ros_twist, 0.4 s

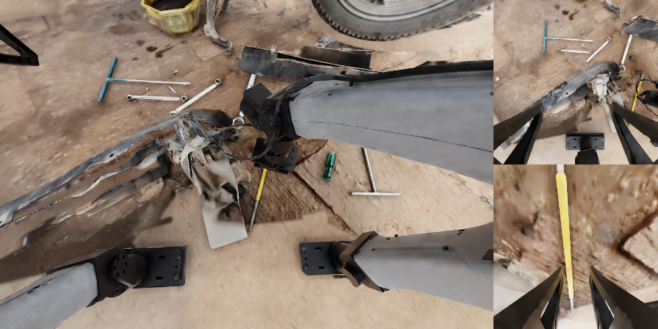R 234 -84 43, -4 -2 -100, -31 -95 4, 39. L 274 287 347, 45 1 -89, 1 -100 -1, 98. Camera 91 -3 476, 33 -3 -94, -4 -100 2

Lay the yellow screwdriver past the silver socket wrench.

right_twist: {linear: {x: 0.000, y: -0.001, z: -0.026}, angular: {x: 0.00, y: 0.01, z: 0.00}}
right_gripper: {position: 0.036}
left_twist: {linear: {x: 0.000, y: 0.000, z: 0.000}, angular: {x: 0.00, y: 0.00, z: 0.00}}
left_gripper: {position: 0.098}
